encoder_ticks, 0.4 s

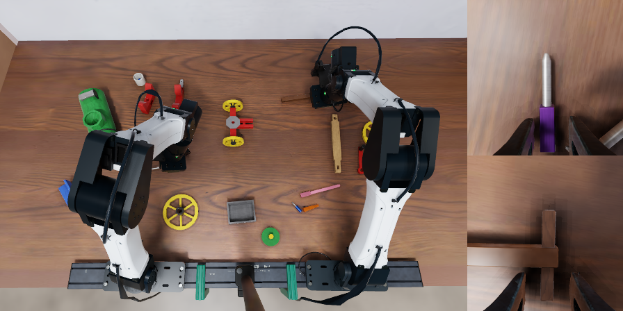R joints 0 134 97 -31 -4 -9, 525 -247 16, 37 6 -93, 15 -99 0, 27. L joints -14 117 68 -52 -19 -117, 306 228 19, -7 38 -92, 99 17 -1, 24. Camera 56 27 794, 34 0 -94, 0 -100 0
2051,3577,3154,1691,2007,1950,27,1886,3378,2819,1459,1827,717,24

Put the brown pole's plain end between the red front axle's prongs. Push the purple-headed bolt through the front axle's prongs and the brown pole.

2051,3577,3154,1691,2007,1951,23,1886,3380,2816,1463,1827,717,19
